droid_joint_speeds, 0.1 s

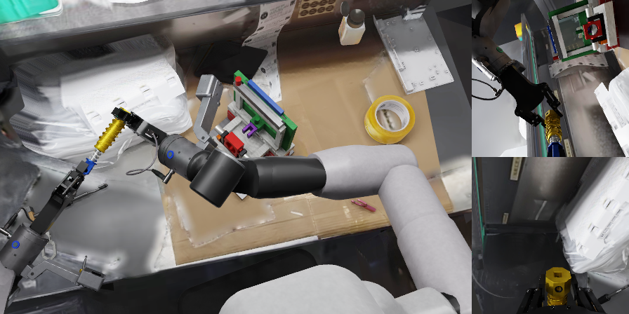R joints 54 13 -68 -105 122 -38 -57, 497 142 274, 75 49 -44, -31 -33 -89, 32. L joints -6 77 35 -93 52 -27 46, 434 240 261, 59 -80 9, 26 8 -96, 8. Camera 108 61 1099, 29 -10 -95, -34 -94 0

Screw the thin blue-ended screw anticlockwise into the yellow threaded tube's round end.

[0.00, 0.00, 0.00, 0.00, 0.00, 0.00, 0.00, 1.00, -0.10, 0.00, 0.19, 0.03, -2.01, -1.17, -1.21, 1.00]
